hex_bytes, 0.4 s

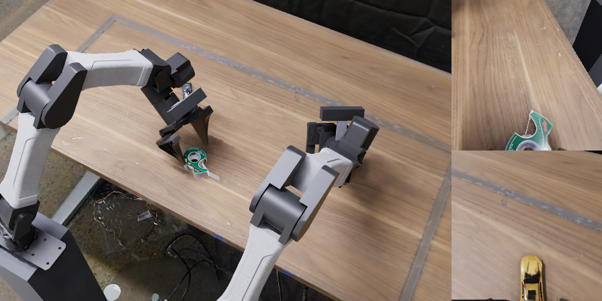R 243 1061 731, -6 56 82, 100 4 4, 74. L -77 1043 720, 58 61 -54, -69 1 -73, 73. Camera 1080, 0 82 57, 100 0 0

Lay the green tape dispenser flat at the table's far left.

8FE7AB5DE80180F7F10137AD80D8A17FB7FF7F601A
